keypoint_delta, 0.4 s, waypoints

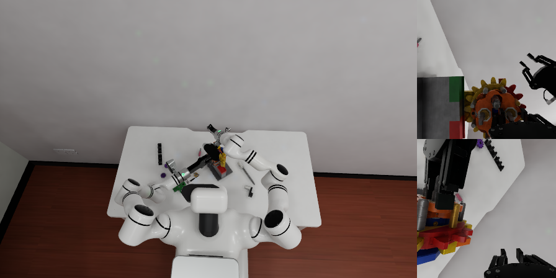R -7 1111 701, -31 69 66, -58 -69 44, 23. L -12 1173 568, 81 -1 59, -1 -100 0, 35. Camera 1373, -1 87 50, 100 2 0

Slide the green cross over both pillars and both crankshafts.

R500500500503503498498497502 L501500501501488499501511499
